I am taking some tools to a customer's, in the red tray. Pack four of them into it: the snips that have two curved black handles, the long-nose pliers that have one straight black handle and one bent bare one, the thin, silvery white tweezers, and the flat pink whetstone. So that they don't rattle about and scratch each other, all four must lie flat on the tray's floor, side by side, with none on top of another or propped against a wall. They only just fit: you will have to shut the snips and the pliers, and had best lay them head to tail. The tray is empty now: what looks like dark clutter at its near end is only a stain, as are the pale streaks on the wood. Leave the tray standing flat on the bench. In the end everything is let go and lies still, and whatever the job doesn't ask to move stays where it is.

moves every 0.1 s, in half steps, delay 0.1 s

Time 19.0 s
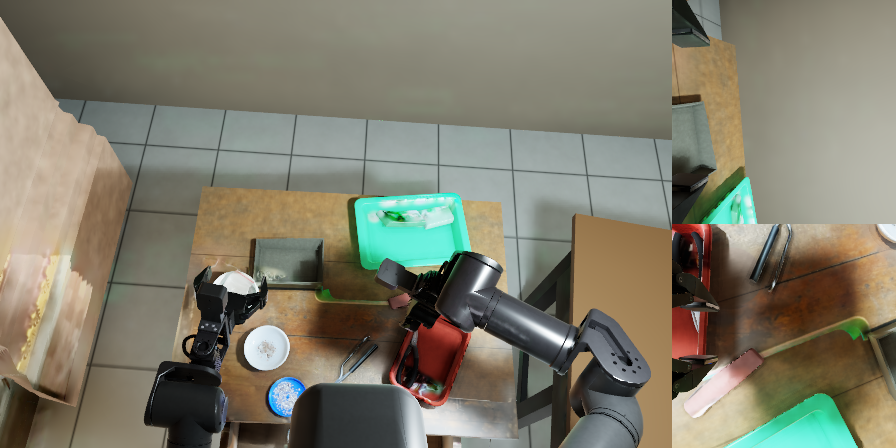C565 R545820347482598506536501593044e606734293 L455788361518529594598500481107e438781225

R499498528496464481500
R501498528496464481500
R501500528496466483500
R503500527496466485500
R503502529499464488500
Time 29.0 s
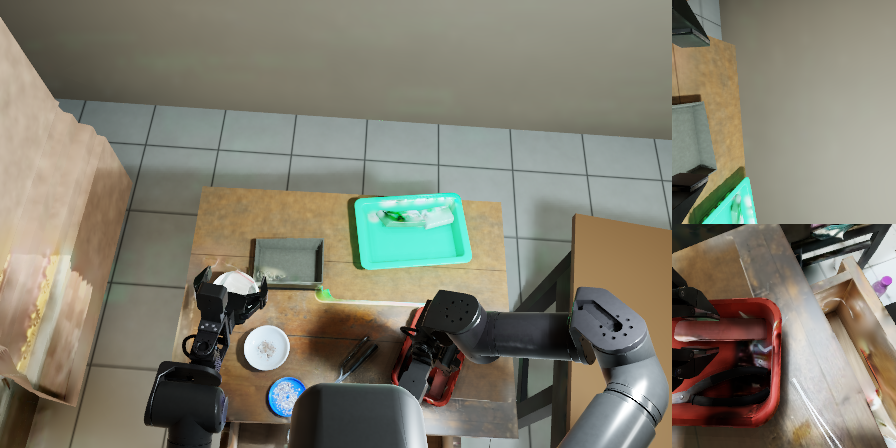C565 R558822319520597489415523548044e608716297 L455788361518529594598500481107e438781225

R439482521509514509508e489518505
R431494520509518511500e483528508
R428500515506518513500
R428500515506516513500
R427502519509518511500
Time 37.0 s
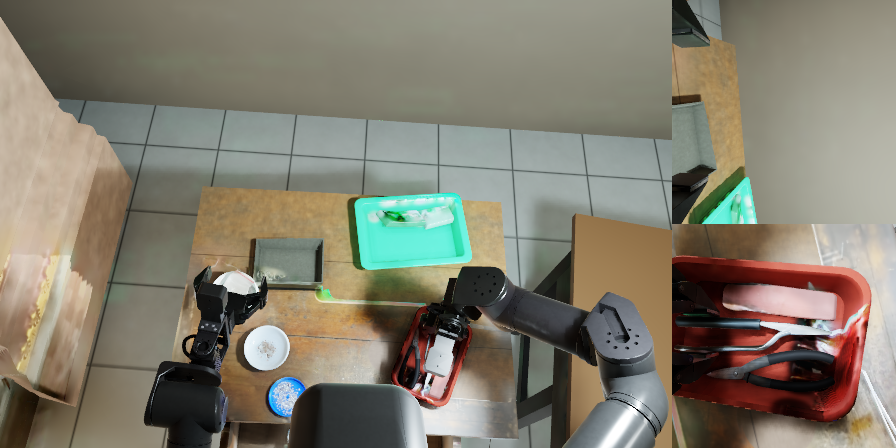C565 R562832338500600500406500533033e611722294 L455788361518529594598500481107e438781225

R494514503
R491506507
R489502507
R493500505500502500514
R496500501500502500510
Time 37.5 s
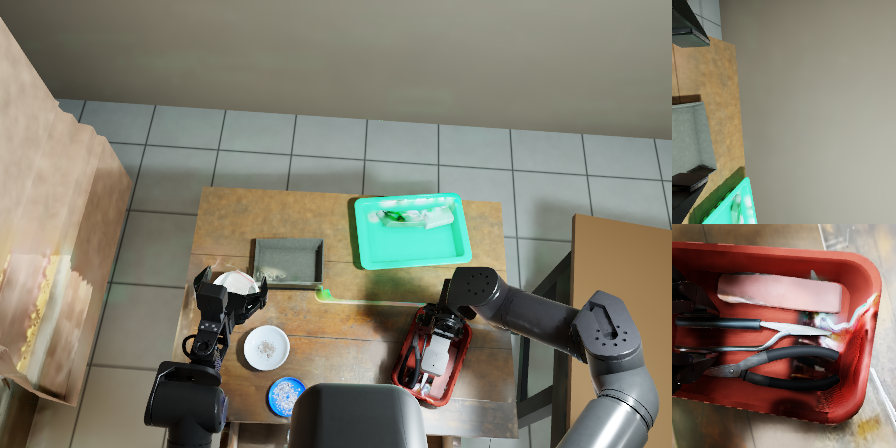C565 R561834339500600500406500533033e609724295 L455788361518529594598500481107e438781225

R500502500500500500508
hold
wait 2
R498462498
R498424498
R477422487502518502483
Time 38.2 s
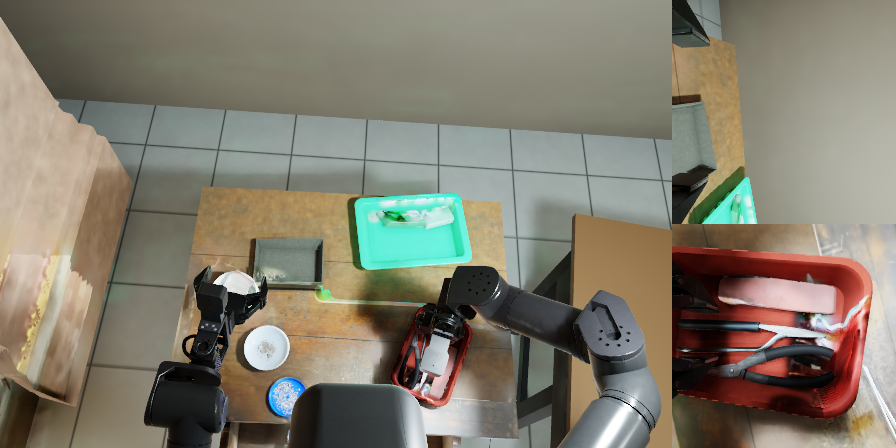C565 R561828338501600499406501533042e610723294 L455788361518529594598500481107e438781225

R459440471502532500483e534498470
R448470451500536502488e521518474
R446490449500538504500
R448500445498536502500
R448500447498536502500
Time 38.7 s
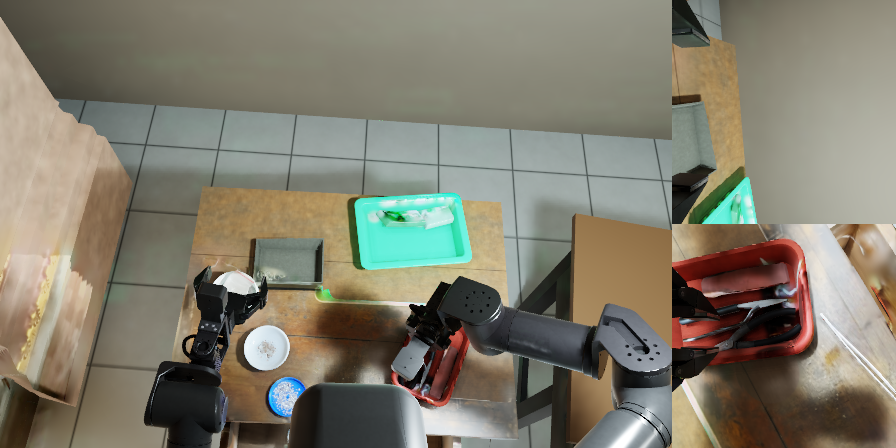C565 R550820329501600500422500563026e614724290 L455788361518529594598500481107e438781225

R446500447500536502500
R446502445498536502500
R443504443498536502500
R442504445500538502500
R441508442498536502500
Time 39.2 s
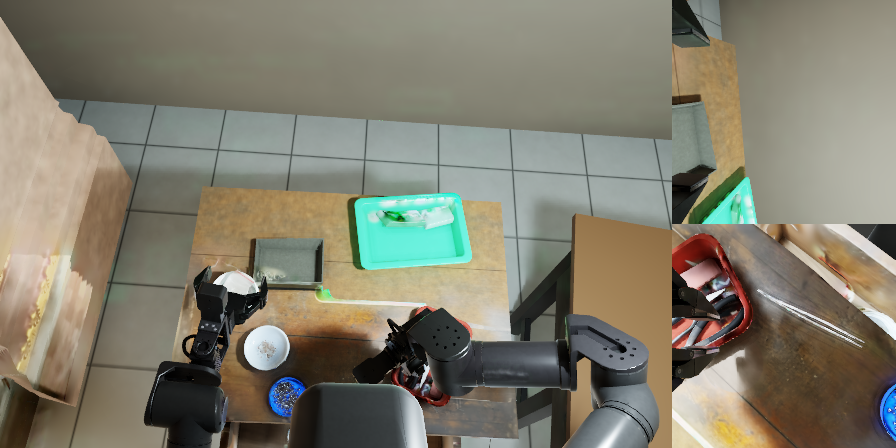C565 R538821317501600501449499586026e609733292 L455788361518529594598500481107e438781225

R441512442498534502500
R459510461498520502500e464552498
R461516459498518502500e463554491
R462522461500522500500
R455522456498518502500
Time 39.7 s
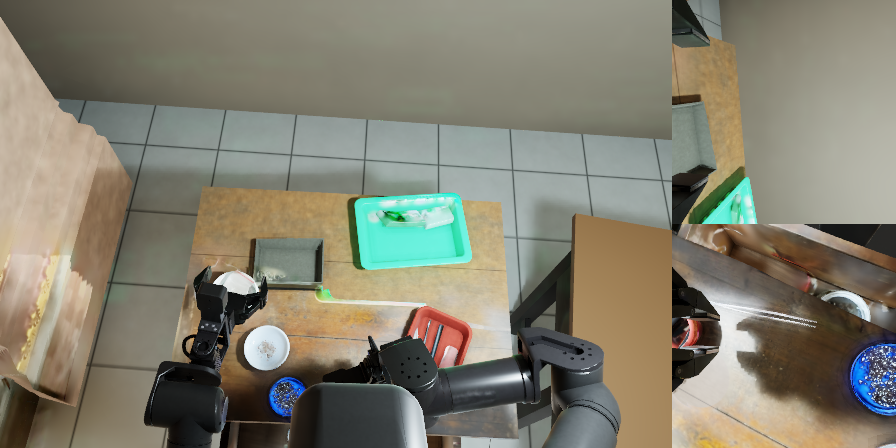C565 R527824307501600501470500595026e599746292 L455788361518529594598500481107e438781225

R469514470498514502500
R478514479500512500500
R482516484500510500500
R482516480498508500500
R488514482498506500500
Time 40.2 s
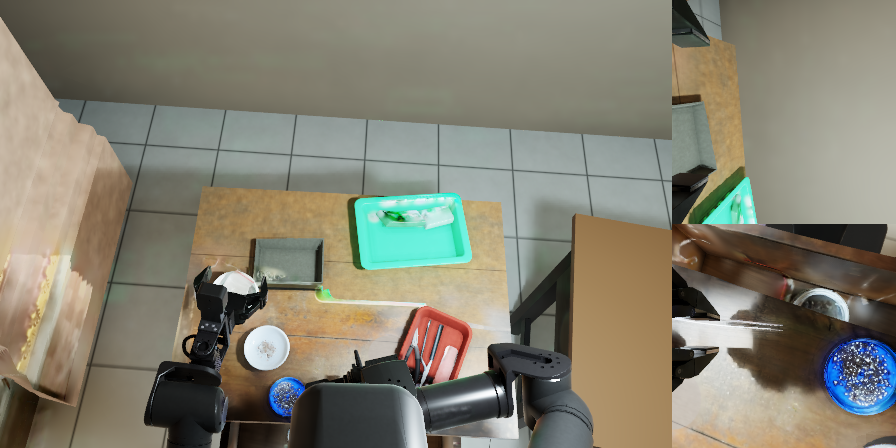C565 R521827303500600501480499598026e591756289 L455788361518529594598500481107e438781225

R490516481498506500500
R493508489
R493510489
R493508493500504500500
R493506493e490520481
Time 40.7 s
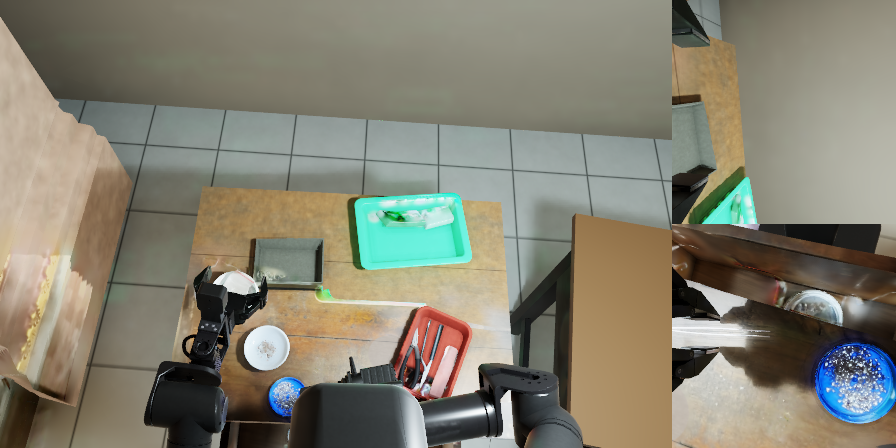C565 R519829300500600500483499598026e588762283 L455788361518529594598500481107e438781225

R495508489498504500500
R497506494
hold
hold
hold
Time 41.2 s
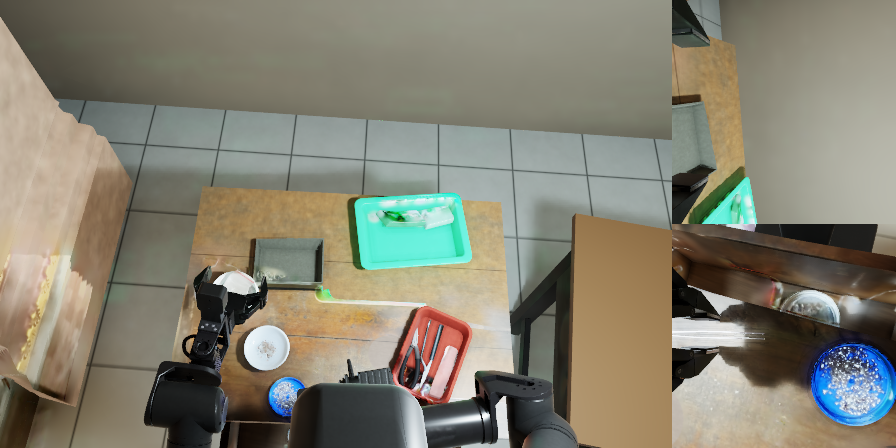C565 R518830299500600500484500599026e587765281 L455788361518529594598500481107e438781225

hold
R500508500
R500518500
R500520500
R500516498
R502510500e501516476
R502506500e503514478
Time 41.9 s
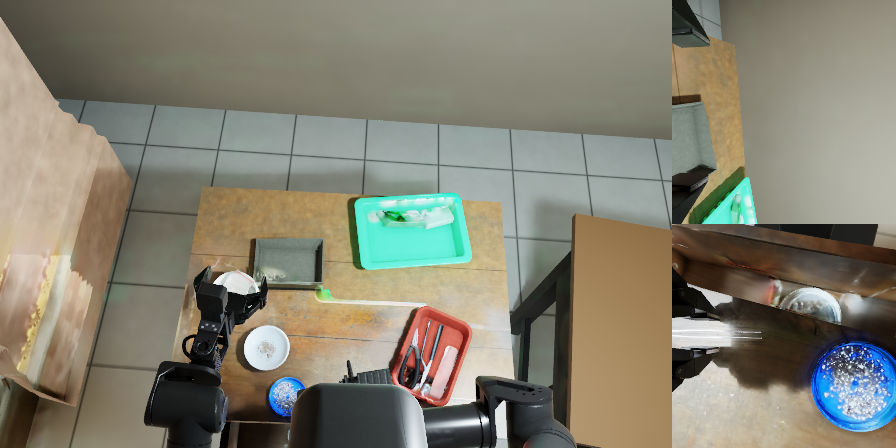C565 R518834299500600500484500599026e587767278 L455788361518529594598500481107e438781225

R502506498500500500475
R502502498500498500475
R502500500500498500485
R502500500500500500495
R500500500500500500495
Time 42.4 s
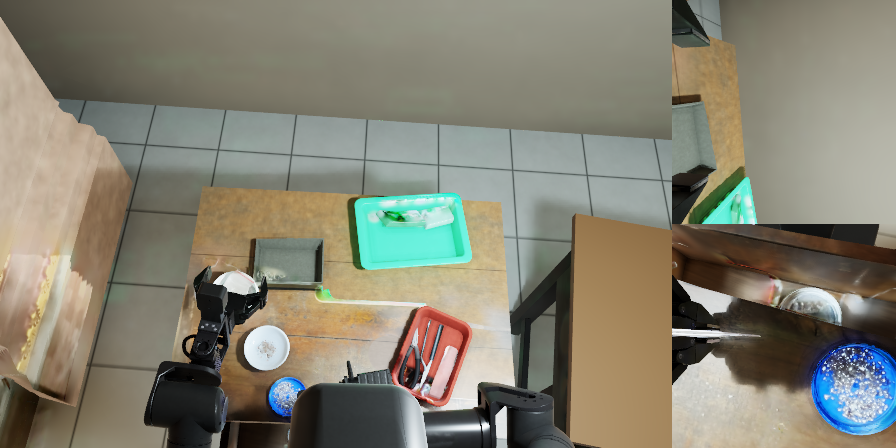C565 R518834299500600500484500599006e587768277 L455788361518529594598500481107e438781225

R500500500500500500495
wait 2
R500484502
R500468502
R497448510502494500495
R497438512502486500495
R497458512504490500495
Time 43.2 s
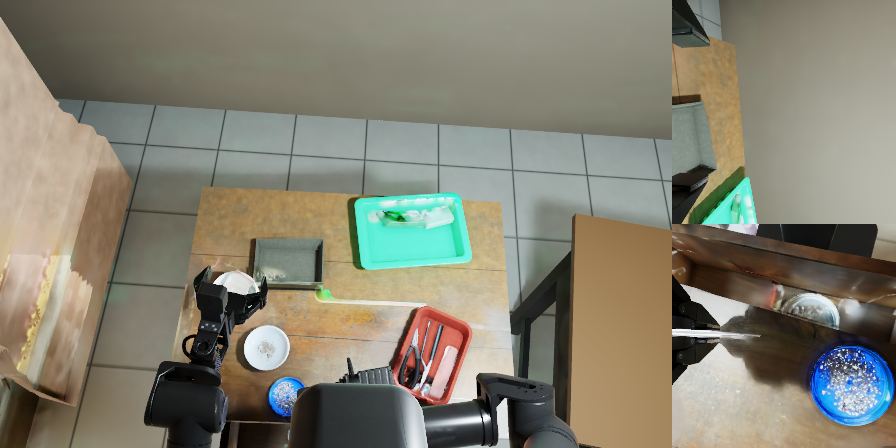C565 R518826299500600499480501598006e587765281 L455788361518529594598500481107e438781225

R501486508
R500500500
hold
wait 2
R523492511500484500495
R546486522500470500495
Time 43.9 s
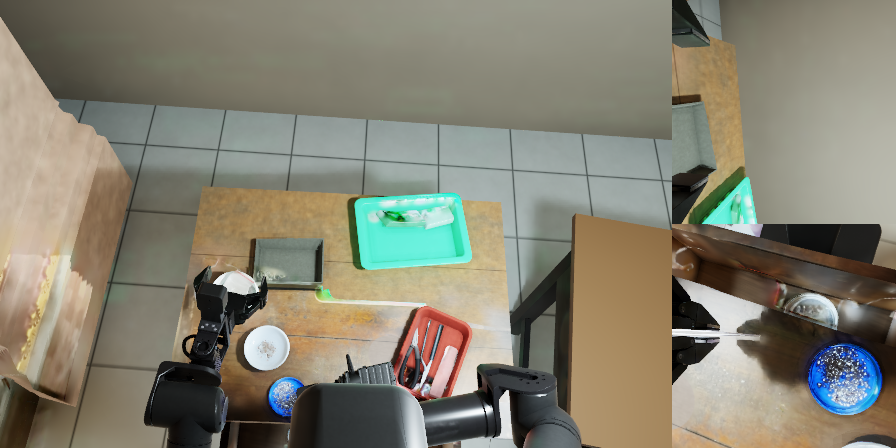C565 R519824300500600500473500596006e592761283 L455788361518529594598500481107e438781225

R563486530500466500495
R561490530500464500495
R561494530500464500495
R559496531502466500495
R560496534502466500495e560444491
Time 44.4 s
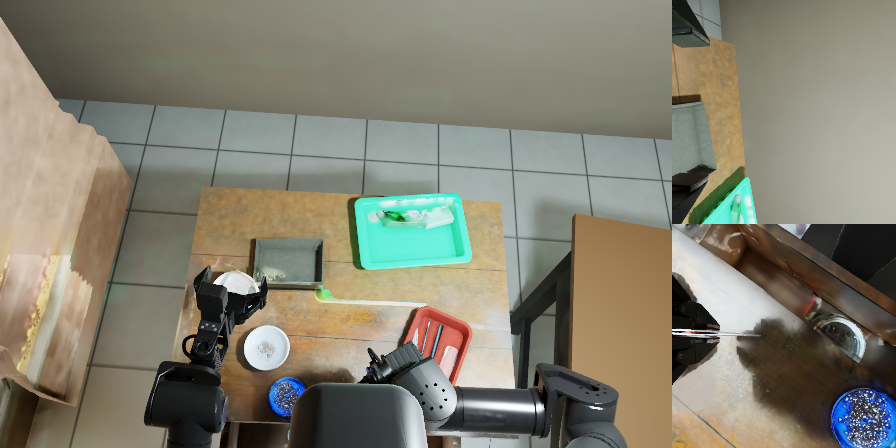C565 R533822307500600499443500582006e609752278 L455788361518529594598500481107e438781225

R561498532500464500495e553444492
R564498536502464498495
R566500536502466498495
R562502534502470498495
R555502531502474498495
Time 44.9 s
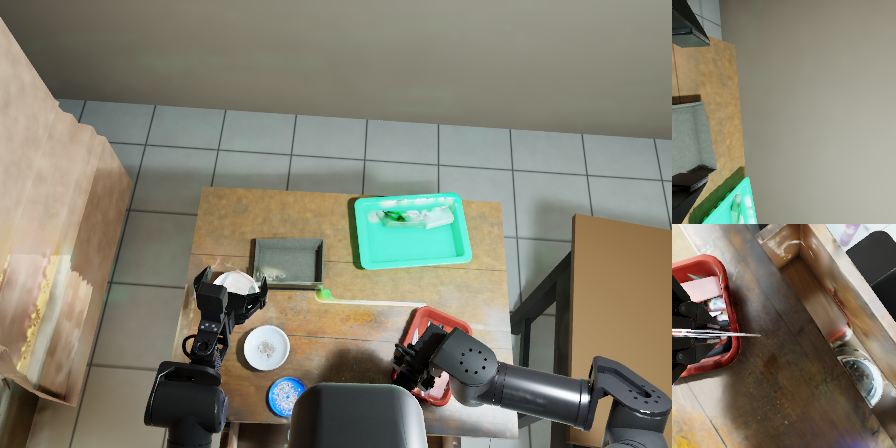C565 R547822313499600500420500559006e619741275 L455788361518529594598500481107e438781225

R545504524500478498495
R528502516500490498495
R523502513500492500495
R521504509500490500495
R527504513500492498495
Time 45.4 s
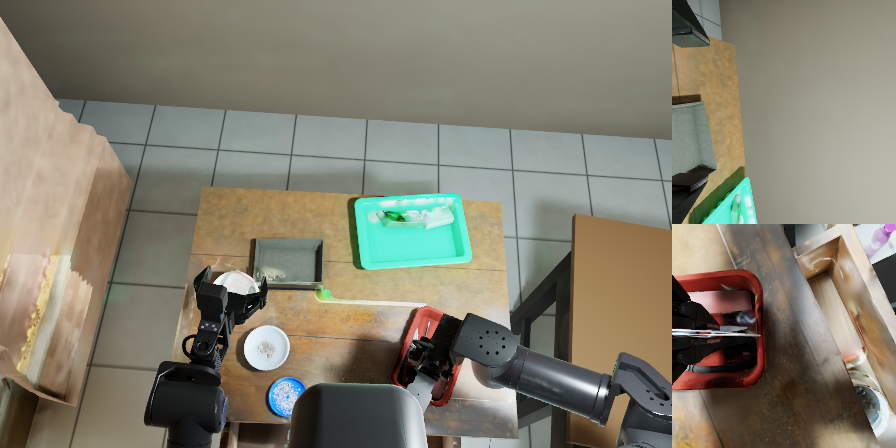C565 R554823317500600500412500548006e622736275 L455788361518529594598500481107e438781225

R519504510500494500495
R515504510502496500495
R513504506500496500495
R513502506500496500495
R513502508500496498495
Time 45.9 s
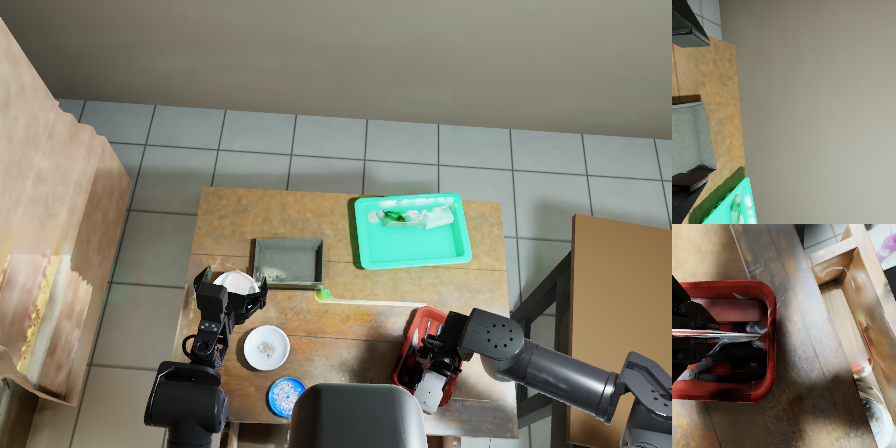C565 R557824318499600500410500543006e623735274 L455788361518529594598500481107e438781225

R513502506500496498495
R509502505
R505500505
R504500502
hold
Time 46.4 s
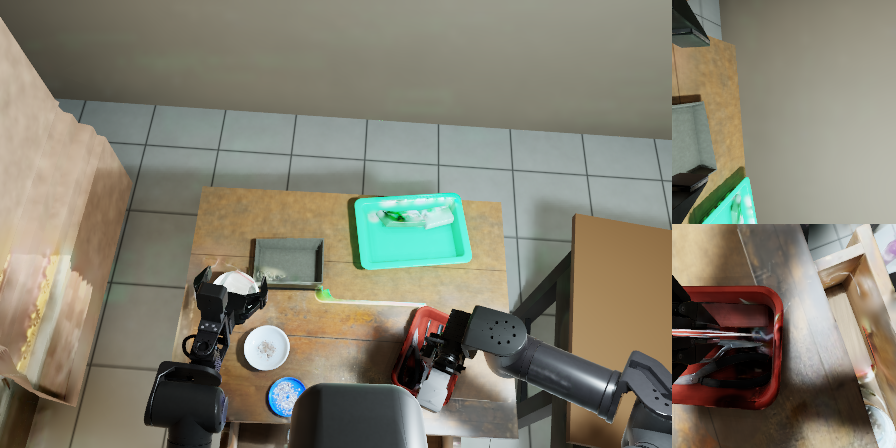C565 R559824319500600500409500542006e623735275 L455788361518529594598500481107e438781225

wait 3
R500518500
R498538500
R497540496
R497532496
R498520498
R499512496
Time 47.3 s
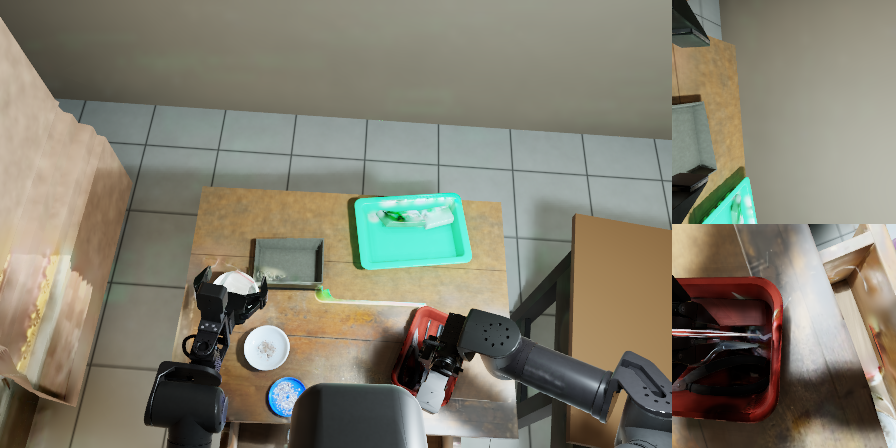C565 R559831319500600500409500542006e622737275 L455788361518529594598500481107e438781225

R498506498500500500514
R496504498500500500511
R498502498500500502509
hold
hold
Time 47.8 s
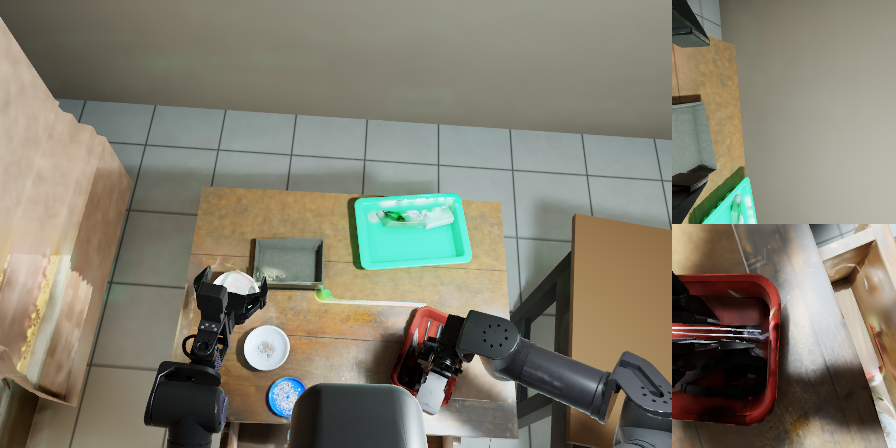C565 R559832319500600500409500542016e622737275 L455788361518529594598500481107e438781225

hold
hold
R498464500
R500430502
R500408532502500500540
R502406553502500500540
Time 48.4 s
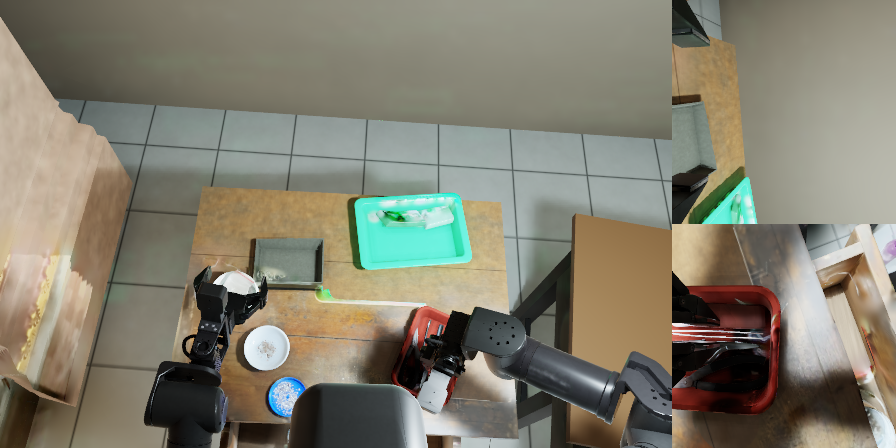C565 R560822320500600498409501542027e623734275 L455788361518529594598500481107e438781225

R499438542504500500540
R500478520504500500540
R500498500500498500540e500508496
R500500500500498500537
R500500500500500500522
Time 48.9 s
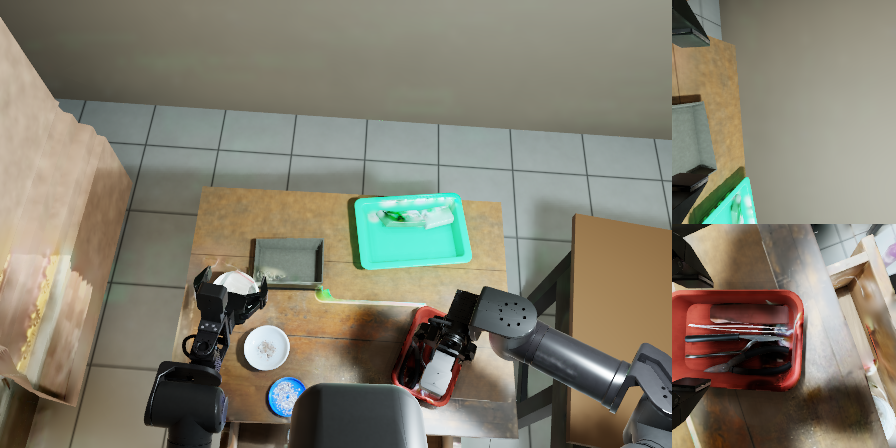C565 R560814325500600500409500542097e624731276 L455788361518529594598500481107e438781225

R498500500500500500510
hold
hold
hold
hold
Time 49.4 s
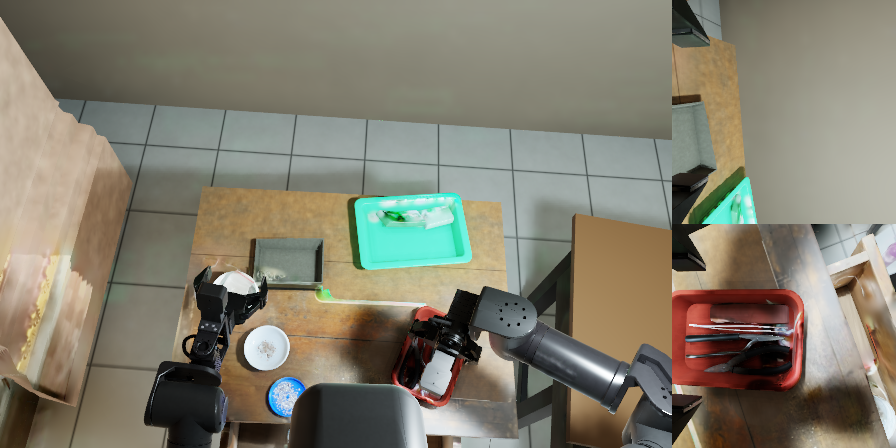C565 R560814325500600500409500542107e624732276 L455788361518529594598500481107e438781225

hold
hold
hold
hold
hold
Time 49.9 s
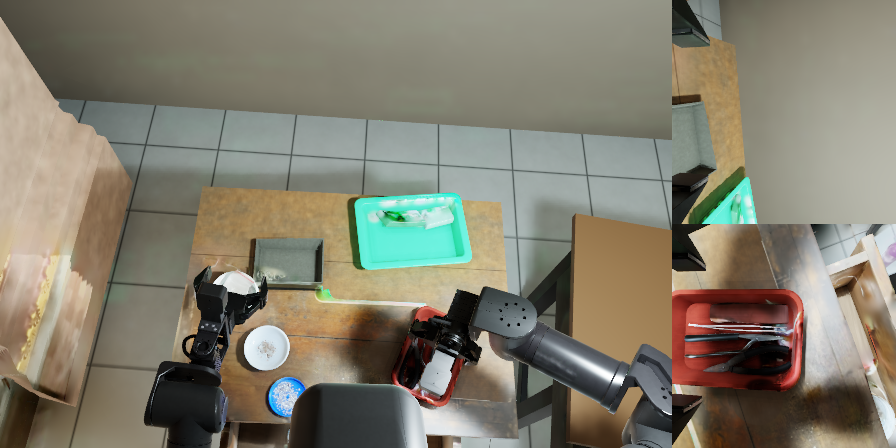C565 R559814325500600500409500542107e624732276 L455788361518529594598500481107e438781225

hold
hold
hold
hold
hold
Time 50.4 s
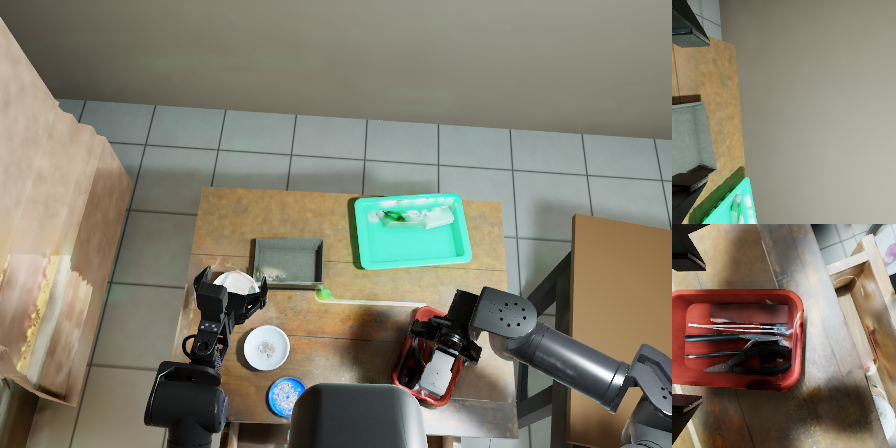C565 R559814325500600500409500542107e624732276 L455788361518529594598500481107e438781225

hold
hold
hold
hold
hold
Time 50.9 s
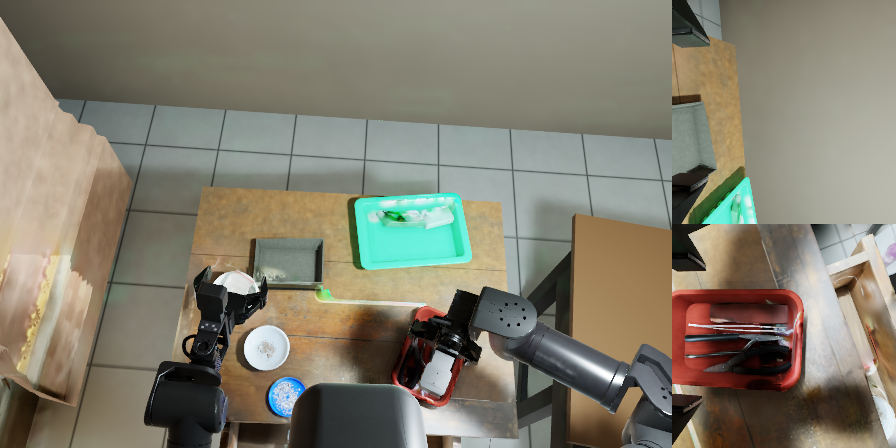C565 R559814325500600500409500542107e624732276 L455788361518529594598500481107e438781225

done
